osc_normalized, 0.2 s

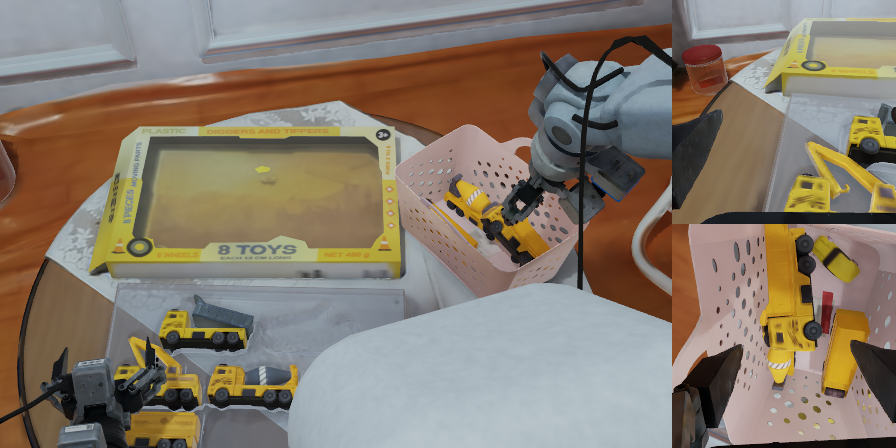R 553 -391 157, 30 -7 -95, -42 89 -20, 73. L 540 211 126, 95 -14 -27, -15 -99 -2, 101. Camera -49 97 1043, 58 -20 -79, -32 -95 0

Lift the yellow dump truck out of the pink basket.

[0.018, -0.006, -0.034, -0.016, -0.014, 0.009, -0.43, 0.000, 0.000, 0.000, 0.000, 0.000, 0.000, -1.00]
